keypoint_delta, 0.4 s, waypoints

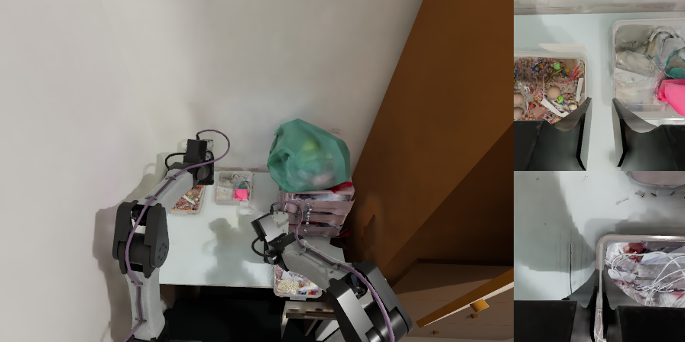R 55 828 372, 4 85 53, 100 -1 -5, 3. L -193 754 640, 2 71 71, 100 2 -5, 22. Camera 868, 0 74 67, 100 1 0

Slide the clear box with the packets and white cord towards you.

R507500496502497506493497507 L516507526503494506494495504
